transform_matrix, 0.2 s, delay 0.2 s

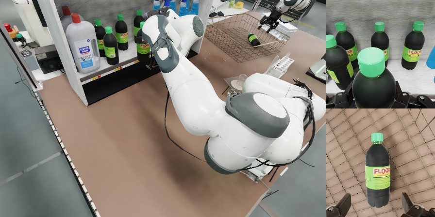R 516 -473 130, 17 22 -96, -59 -76 -28, 88. L 622 661 323, 86 4 -50, 5 -100 0, 65. Camera -58 1145 768, 47 -47 -75, -63 -77 9
right matrix: 0.789 -0.591 0.169 0.516 -0.614 -0.758 0.221 -0.473 -0.003 -0.278 -0.961 0.130; gripper: 0.088
left matrix: 0.503 0.046 0.863 0.622 0.021 -0.999 0.041 0.661 0.864 -0.002 -0.504 0.323; gripper: 0.065

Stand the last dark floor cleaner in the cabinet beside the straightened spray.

right matrix: 0.789 -0.590 0.172 0.523 -0.614 -0.760 0.213 -0.470 0.005 -0.274 -0.962 0.105
left matrix: 0.503 0.042 0.863 0.621 0.025 -0.999 0.034 0.658 0.864 0.005 -0.504 0.324; gripper: 0.025
